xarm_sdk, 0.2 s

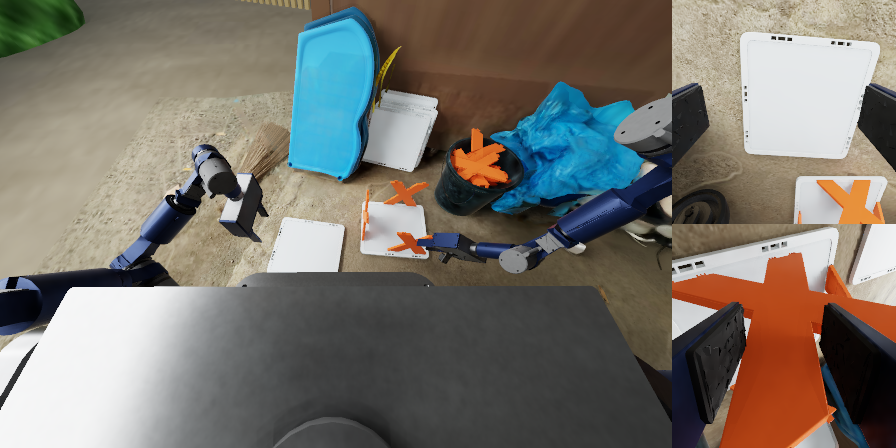R 427 -323 173, 41 47 -78, 11 83 55, 41. L 449 244 275, 0 -5 -100, 100 -9 1, 86. Base. Camera 119 -2 903, 47 0 -88, 0 -100 0
right.set_servo_cartesian([426.8, -323.5, 173.2, 144.9, 16.8, 161.0])
right.set_gripper_position(402)
left.set_servo_cartesian([448.6, 244.3, 274.9, 179.6, 2.7, 85.1])
left.set_gripper_position(850)
base.move(0.0, 0.0, 0.0)

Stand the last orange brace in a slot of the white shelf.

right.set_servo_cartesian([425.6, -324.6, 169.6, 145.1, 16.7, 161.0])
right.set_gripper_position(0)
left.set_servo_cartesian([448.6, 244.6, 275.1, 179.6, 2.7, 85.1])
base.move(0.0, -0.1, 0.0)
